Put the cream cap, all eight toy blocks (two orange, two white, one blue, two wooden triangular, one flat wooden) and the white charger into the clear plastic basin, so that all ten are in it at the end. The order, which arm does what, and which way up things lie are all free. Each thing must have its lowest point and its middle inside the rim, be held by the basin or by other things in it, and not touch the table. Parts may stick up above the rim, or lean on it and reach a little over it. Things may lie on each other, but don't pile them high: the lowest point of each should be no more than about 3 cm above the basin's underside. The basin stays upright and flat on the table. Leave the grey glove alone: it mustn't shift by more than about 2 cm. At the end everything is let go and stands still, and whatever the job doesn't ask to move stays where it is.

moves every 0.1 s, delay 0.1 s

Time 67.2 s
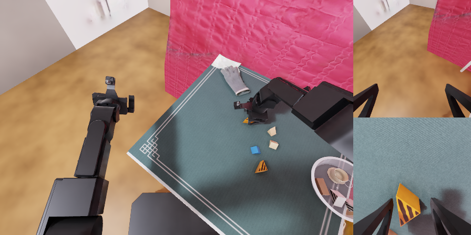C561 R589665339500600501515499599056e600568285 L441631348492554584599514501099e434607231

R501503498
R500502498
hold
hold
R499502499
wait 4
R500501500500500500460
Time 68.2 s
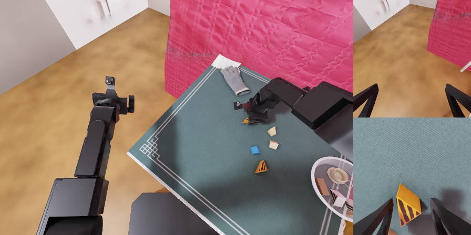C561 R589665339500600500515500599056e600568285 L441631348492554584599514501099e434607231

R500501500500500500460
R500501500500500500474
R500501499500500500489
R500501500500500500489
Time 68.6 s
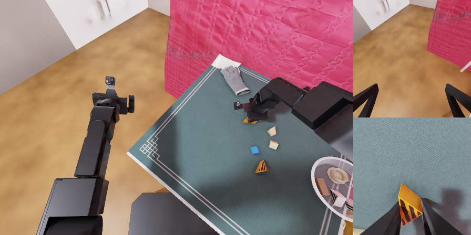C561 R589665339500600500515500599028e600568284 L441631348492554584599514501099e434607231

R501501500500500500489
R501492500500501500490
R501483499500502500490
R506469497502507502490
R520461490502512501490
R540466476502518501490
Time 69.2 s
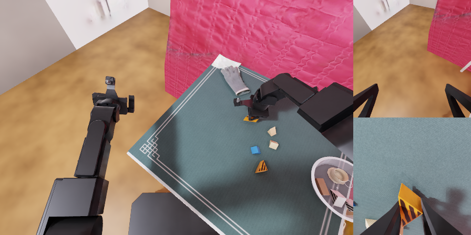C561 R589657337501600498521502598028e606569278 L441631348492554584599514501099e434607231

R548472467503523501490
R555484459502527500490
R557491458502529500490
R553494460502531500490
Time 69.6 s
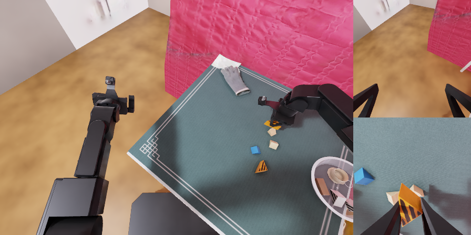C561 R606649323499600498555502584027e621572256 L441631348492554584599514501099e434607231

R551495462502531499490
R550495463501530499490
R549494464501530499490
R551494464501531499490
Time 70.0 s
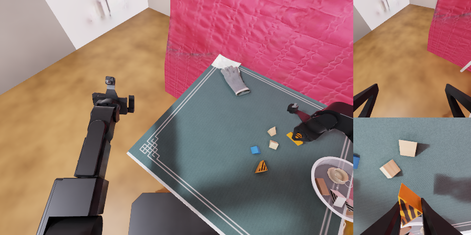C561 R625649307499600499587502549027e629571236 L441631348492554584599514501099e434607231

R551494463501531499490
R553494461501531498490
R553493461501531498490
R556494459500530499490
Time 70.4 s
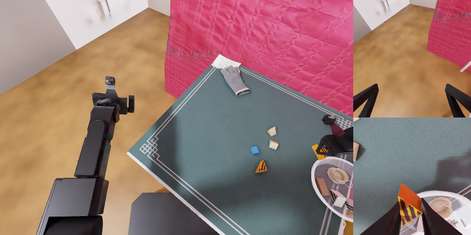C561 R644649291498600499600502504027e633569222 L441631348492554584599514501099e434607231

R559494459501529499490
R562499457500526498490
R559502456499522498490
R545510468499516498490
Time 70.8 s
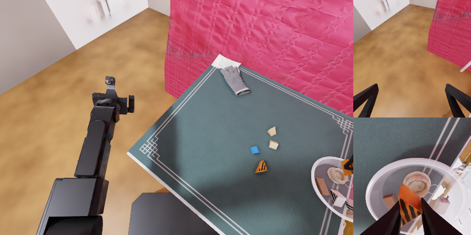C561 R663650276498600501595502468027e635566213 L441631348492554584599514501099e434607231

R535517476499511498490
R519518488499506499490
R509517497499503500490
R502512500
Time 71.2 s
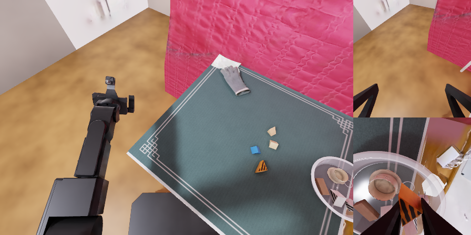C561 R674655268500600500590500456027e635565214 L441631348492554584599514501099e434607231

R501506499
R502501499
R502500501
R502500501
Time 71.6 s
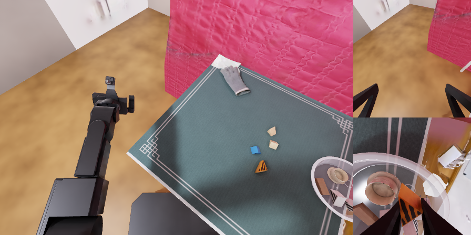C561 R674658268499600500590501456027e634566216 L441631348492554584599514501099e434607231

R502500501
R502500501
R502500501
hold
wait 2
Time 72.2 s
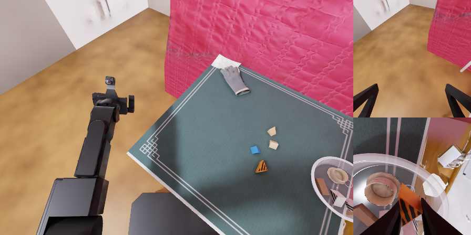C561 R674658268499600500590501455027e634566217 L441631348492554584599514501099e434607231

R501505499500494499490
R501511498500488499490
R501513496499494500490
R502513496
R501511498
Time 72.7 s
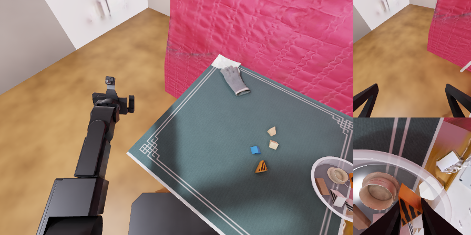C561 R674661268500600500594500465027e634567220 L441631348492554584599514501099e434607231

R498510498
R496508498500500501514
R497506498500500501514
R498504499500500501510
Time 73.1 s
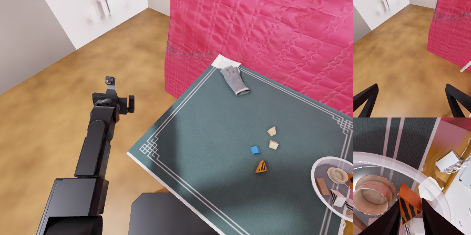C561 R675663268500600500594500465034e634567222 L441631348492554584599514501099e434607231

R498503499
R497503500
R497503500
R497494500
R498485500
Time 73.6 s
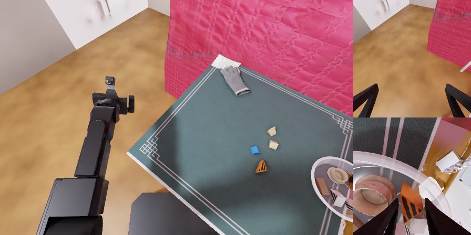C561 R675663267500600500594500465039e634567221 L441631348492554584599514501099e434607231

R493469503
R490457505502501499500
R471457514503500497517
R450465521504500498517
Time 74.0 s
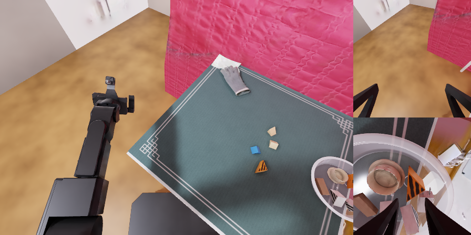C561 R670655265499600496591499459043e635565211 L441631348492554584599514501099e434607231

R429479526505499501509
R422491521504501502500
R422497518503502502500
R425497516503503502500
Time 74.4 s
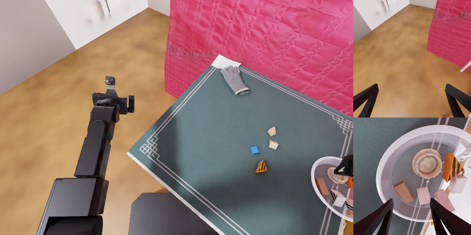C561 R647648271501600498588498453056e630569202 L441631348492554584599514501099e434607231

R425497516503503502500
R424497517503503502500
R424496520503502502500
R424497519503502502500e486521523
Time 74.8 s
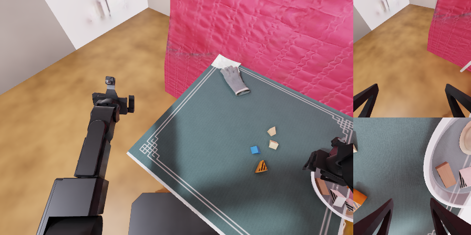C561 R620648274502600497583497444056e622580202 L441631348492554584599514501099e434607231

R428500517503502503500e488518527
R435502514502500502500
R451511512
R461521507501499503500e485515516
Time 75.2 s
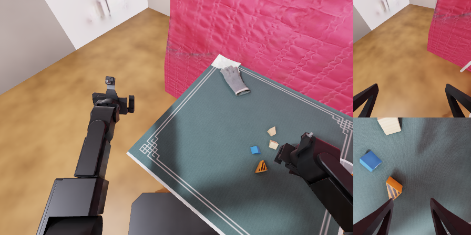C561 R595649280501600499580499440056e615588211 L441631348492554584599514501099e434607231

R486522501e495506510
R500521498
R505512499
R502505499
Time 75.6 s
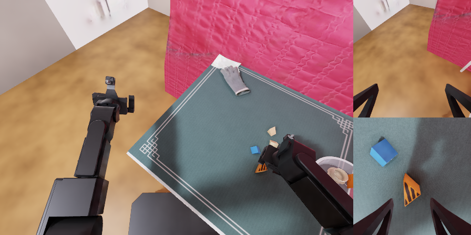C561 R588657281500600500581500441056e611592214 L441631348492554584599514501099e434607231

hold
hold
R500508501499502501500
R500515502499503501500
R501519501
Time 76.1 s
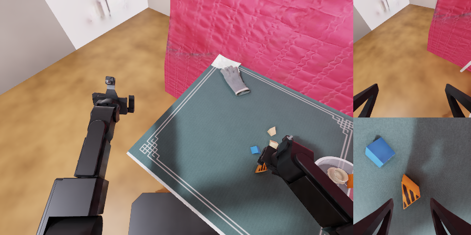C561 R587659281500600499580500441056e610593214 L441631348492554584599514501099e434607231

R502518499
R503513499
R503509500
R502505501e502500503
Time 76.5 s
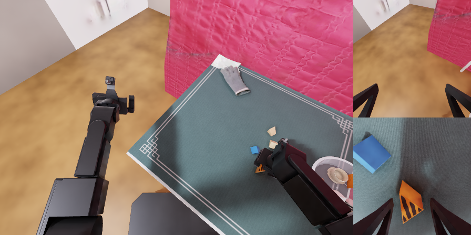C561 R587665281500600499580499440056e607595215 L441631348492554584599514501099e434607231

R502502501e504499503
R504500501
R504500500
R504500499
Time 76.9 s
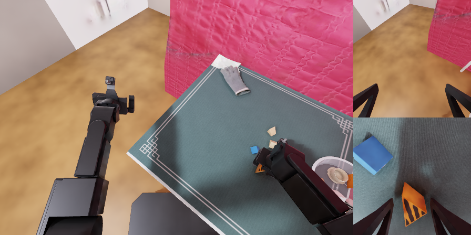C561 R586666281498600499579501439056e607595215 L441631348492554584599514501099e434607231

R504501499
R504500499
R503500500
hold
hold
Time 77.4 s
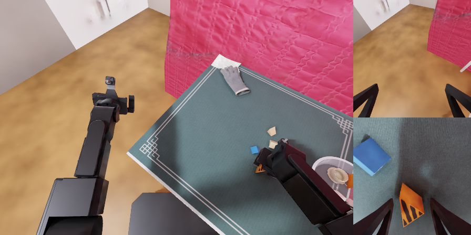C561 R587665281499600499579500439056e608594215 L441631348492554584599514501099e434607231

hold
R500501500500500500460
R500501500500500500460
R501501500500500500474
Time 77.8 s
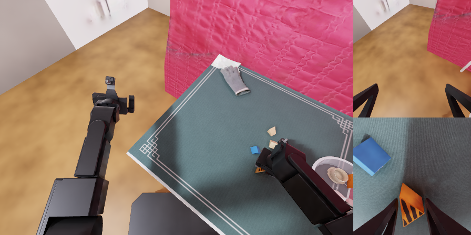C561 R587665281499600499579500439034e608594215 L441631348492554584599514501099e434607231

R500501500500500500489
R500501500500500500489
R500501500500500500489
R500492500
R501484500
R508470502501500499490
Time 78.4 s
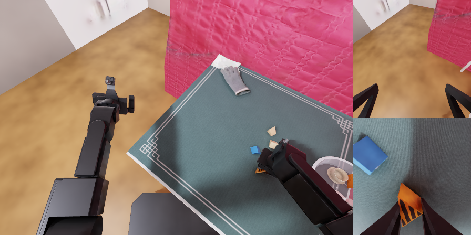C561 R588664280499600497578499438027e609593215 L441631348492554584599514501099e434607231

R515460502502501499490
R535462501503502499490
R552468498503505500490e535467487
R566481492501508499490e532467482
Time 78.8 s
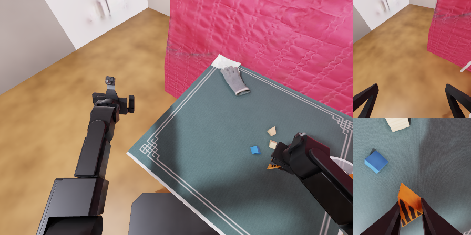C561 R596651281498600498576501436027e618587215 L441631348492554584599514501099e434607231

R573489492501507496490
R569499491500510499490
R572505487499510499490
R572507487499509498490
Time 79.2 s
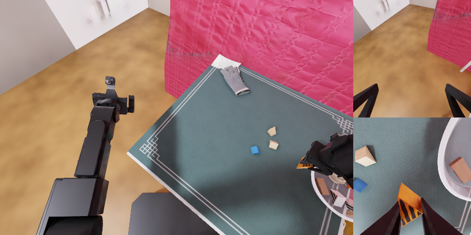C561 R621647280497600501571503430027e627576210 L441631348492554584599514501099e434607231

R570507487498509497490
R550517488498507499490
R535525491499506499490
R516524496499504500490
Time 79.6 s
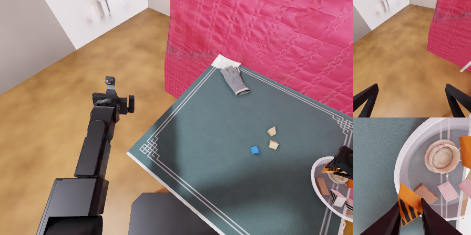C561 R644651277500600500566500425027e630572209 L441631348492554584599514501099e434607231

R503523497499503501490
R495518497
R493512496
R496506498
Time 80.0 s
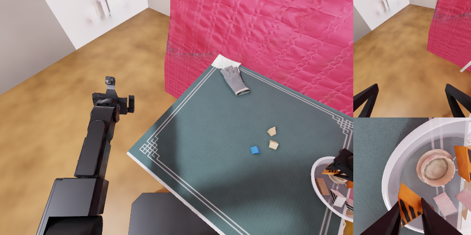C561 R648656276500600499564499423027e629574211 L441631348492554584599514501099e434607231

R496504499
R496504499
R496504499
R496504499
R497503499
R499502500
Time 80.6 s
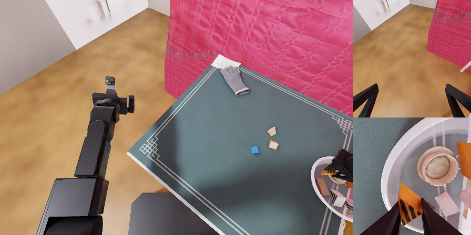C561 R647657276500600499564500423027e629574211 L441631348492554584599514501099e434607231

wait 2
R500507499
R502513498501500500490
R501517497
R501517497
